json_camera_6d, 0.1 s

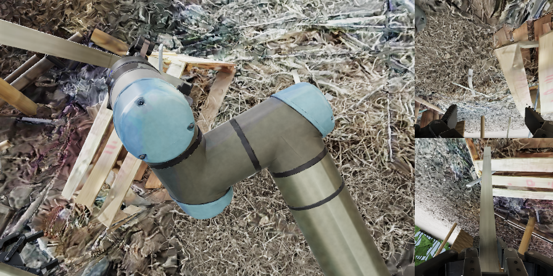R -155 -134 541, -35 -39 85, -47 86 20, 26. L -399 276 727, 72 -29 63, -64 -62 45, 88. Camera 1124, -25 -39 -89
{"right": {"position": [-0.155, -0.134, 0.541], "rotation": [0.810, 0.334, 0.482, -0.473, 0.858, 0.201], "gripper": 0.026}, "left": {"position": [-0.399, 0.276, 0.727], "rotation": [-0.254, 0.730, 0.635, -0.645, -0.617, 0.451], "gripper": 0.088}}

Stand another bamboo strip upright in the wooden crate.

{"right": {"position": [-0.221, -0.111, 0.544], "rotation": [0.810, 0.186, 0.556, -0.326, 0.931, 0.164], "gripper": 0.000}, "left": {"position": [-0.399, 0.276, 0.727], "rotation": [-0.253, 0.730, 0.634, -0.645, -0.616, 0.452], "gripper": 0.088}}
